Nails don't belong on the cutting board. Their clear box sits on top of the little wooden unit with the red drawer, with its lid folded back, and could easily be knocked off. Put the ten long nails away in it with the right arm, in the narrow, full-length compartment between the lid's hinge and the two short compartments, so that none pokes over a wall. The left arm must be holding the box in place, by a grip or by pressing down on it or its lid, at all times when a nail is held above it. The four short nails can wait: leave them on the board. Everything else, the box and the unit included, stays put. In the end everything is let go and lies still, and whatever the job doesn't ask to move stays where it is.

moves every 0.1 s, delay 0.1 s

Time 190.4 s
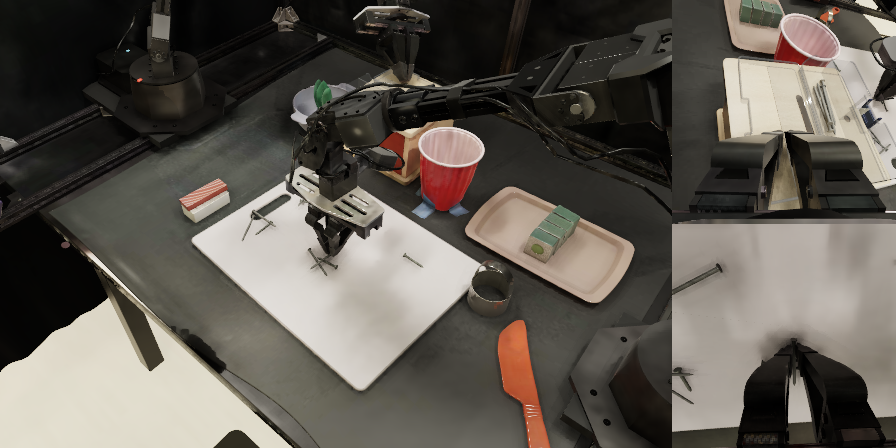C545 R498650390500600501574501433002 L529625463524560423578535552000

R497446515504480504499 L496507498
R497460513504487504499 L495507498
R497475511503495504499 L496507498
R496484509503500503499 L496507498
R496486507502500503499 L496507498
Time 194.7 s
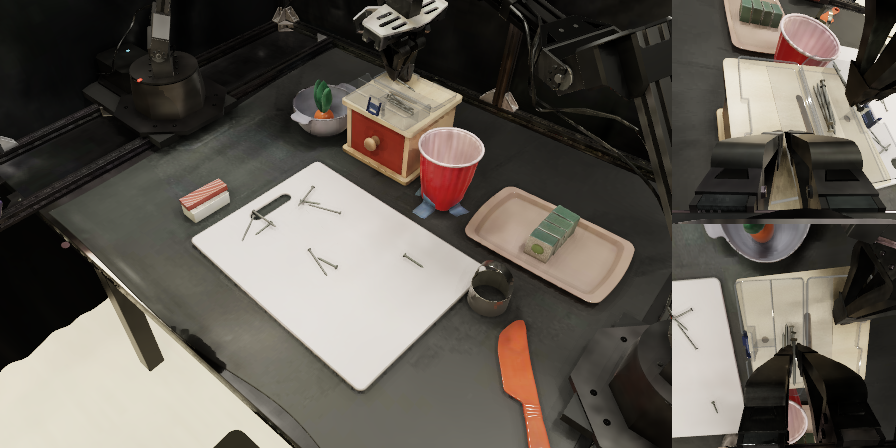C545 R520617452483598511572505569002 L529625463524560423578535552000

R499518498 L496507498
R499514497 L496507499
R499511497 L496507498
R500510497 L496507499
R499509497 L496507498
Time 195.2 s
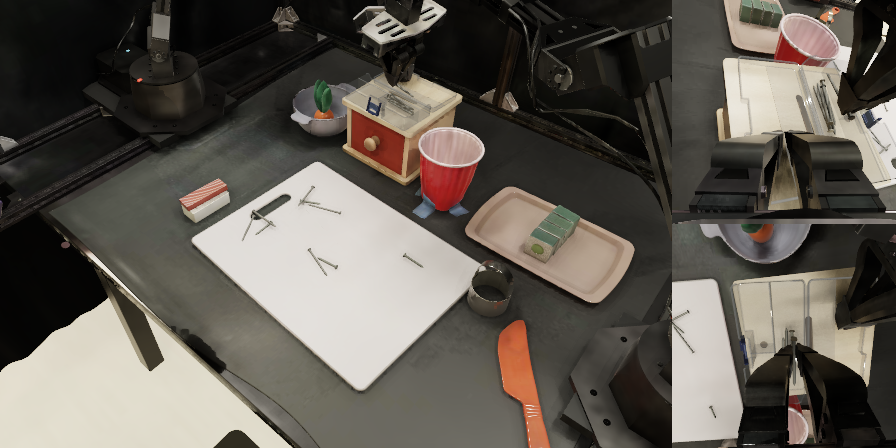C545 R520620452483598511572505569002 L529625463524560423578535552000

R499508498 L496507499
R500506498 L496507498
R500505499 L496507499
R500505499 L496507498
R500503499 L496507499
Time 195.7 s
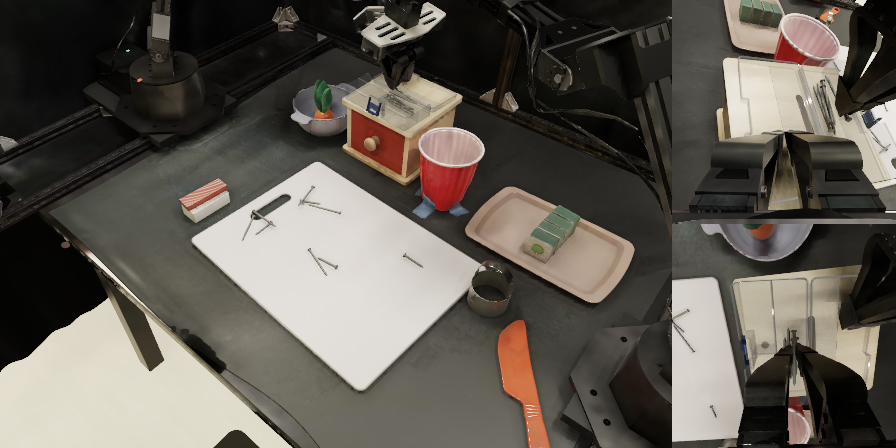C545 R520621451483598509572506569002 L529625463524560423578535552000

L496507498
L496507498
L496507499
L496507498
R500499501500500500514 L496507498
R500499501500500500507 L496507499
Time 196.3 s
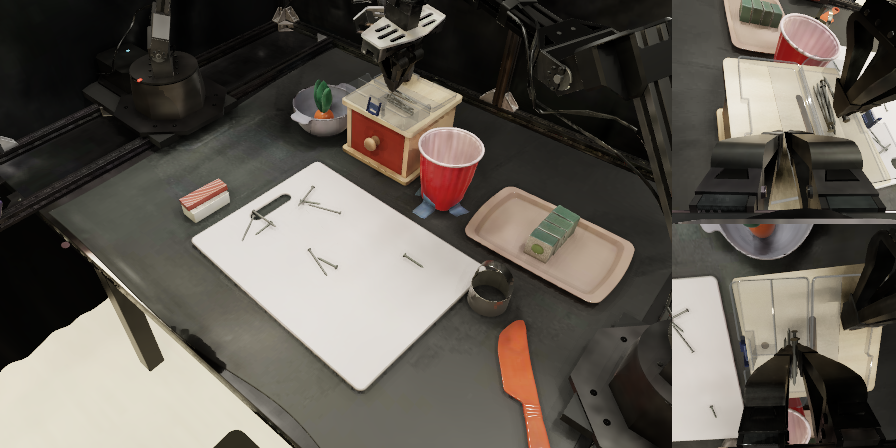C545 R520622451484598509572506569004 L529625463524560423578535552000

R500497501 L496507499
R499494501 L496507499
R499485501 L496507498
R499477501 L496507499
R493475489500502500500 L496507498
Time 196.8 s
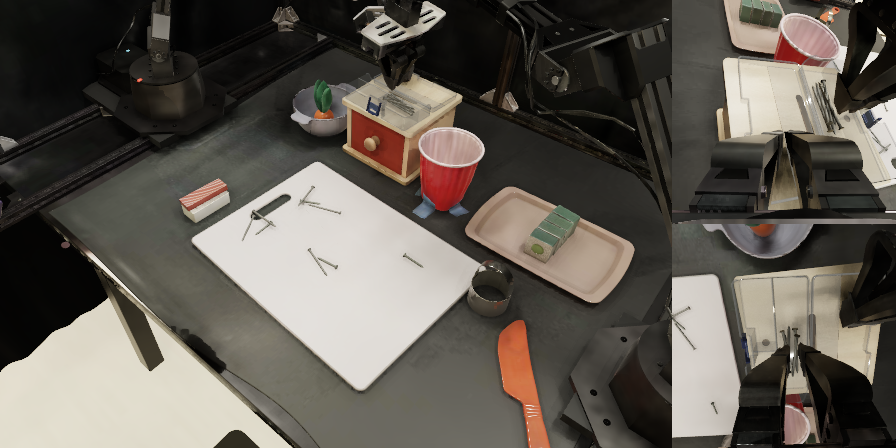C545 R520618451484598508572506569007 L529625463524560423578535552000

R488478477499503499500 L496507499
R482483467500503499515 L496507499
R477486460500502499515 L496507499
R476491458500502500509 L496507498
R478496459500503500500 L496507499
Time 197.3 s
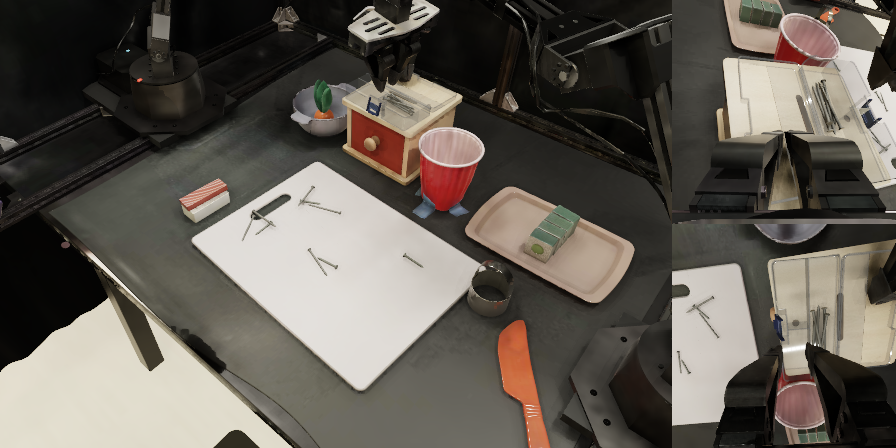C545 R514616439486599506576507565021 L529625463524560423578535552000

R480499461500504499500 L496507499
R480501462500504499500 L496507498
R486498474 L496507499
R487499474500501500500 L496507499
R487502471500503499500 L496507499
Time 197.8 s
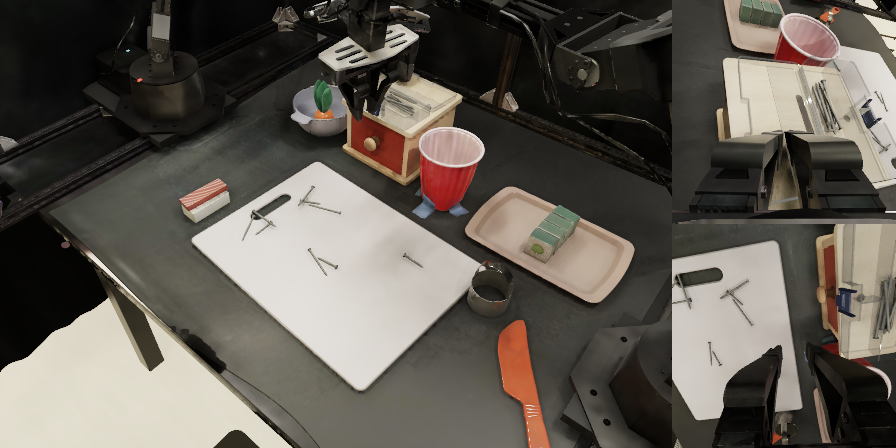C545 R507619425488599504579507561021 L529625463524560423578535552000

R484504465500504499500 L496507499
R479507461500502499500 L496507499
R479509461499502499500 L496507498
R480510463499503499500 L496507499
R488503476 L496507499
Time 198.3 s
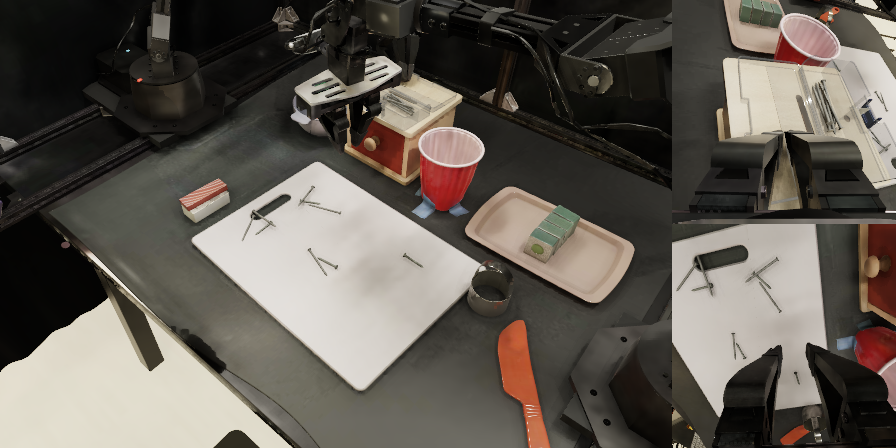C545 R499625410491600502582506557021 L529625463524560423578535552000

R489505477500502500500 L496507499
R487509473500503500500 L496507499
R484513468499503499500 L496507498
R482517465499502499500 L496507498
R484519468499502499500 L497507499
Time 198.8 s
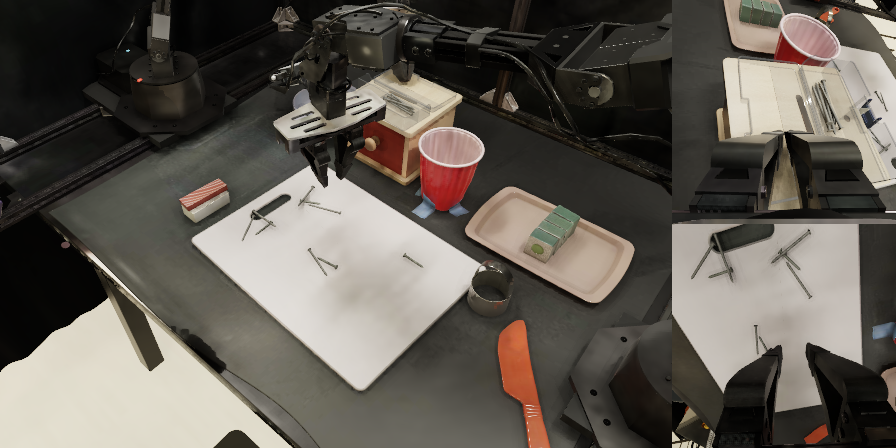C545 R494630398493600500585506553021 L529625463524560423578535552000

R488519474499503499500 L497507499
R491518479 L496507499
R495513487 L496507498
R497515490499501498500 L496508498
R498516493499502498500 L496507499
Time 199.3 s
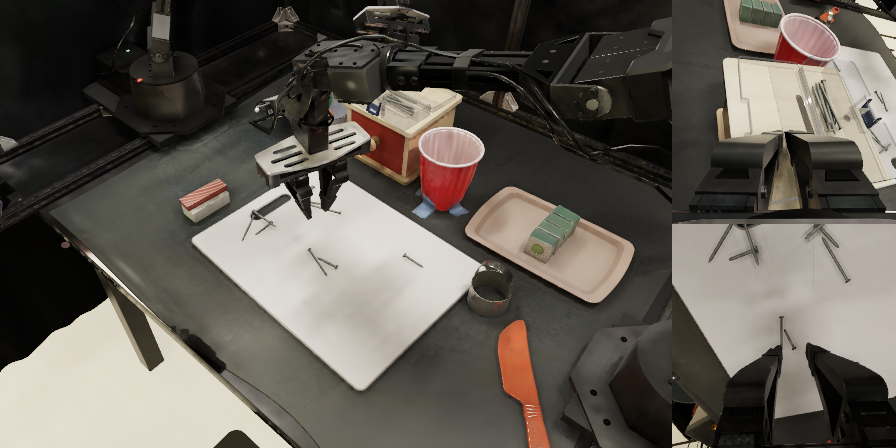C545 R490636391492600500586507551021 L529625463524560423578535552000

R498517493499502498500 L496507499
R499515493499501498500 L496507498
R499513493499501498500 L496507499
R499512492 L496507499
R499513493498501498500 L496507498
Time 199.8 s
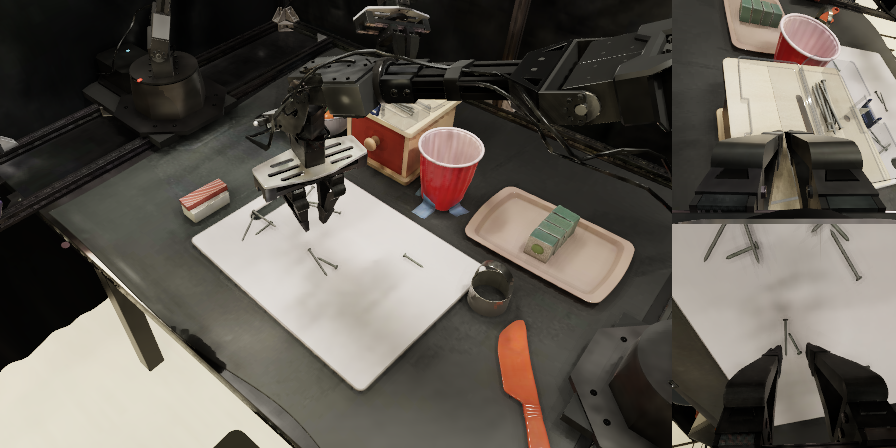C545 R489640390493600499587506549021 L529625463524560423578535552000

R499512493 L496507499
R499510494 L496507499
R500506496 L496507499
R500505496 L496507498
R501505497 L496507498
